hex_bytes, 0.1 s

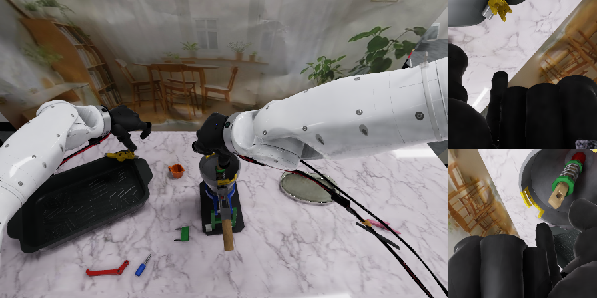R -17 450 392, 0 100 1, 63 1 -78, 31, tips -20 -127 187, -4 -172 196, -24 -135 99, -2 -129 88, 10 -129 84. L -276 552 543, 16 98 -9, 29 4 96, 38, tips -21 131 200, -6 175 193, -23 135 90, -9 132 79, 7 126 76. Camera 705, 0 73 68, 100 -1 0

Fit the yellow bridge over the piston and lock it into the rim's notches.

800800800800800800A5780080080080080080080080080080080080080080080088781A8237DF8937AD8AD800800800800800800800800800800800800800800800
